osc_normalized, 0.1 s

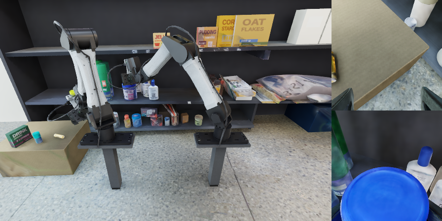R 435 211 137, 87 41 -29, 43 -90 1, 58. L 225 452 -16, 46 59 -67, 81 -58 4, 68. Camera -556 -1 439, 89 -1 -46, -1 -100 0

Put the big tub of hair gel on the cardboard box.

[-0.033, -0.062, 0.009, 0.000, 0.000, -0.029, -0.03, 0.036, -0.045, 0.025, 0.009, -0.024, -0.052, -0.99]
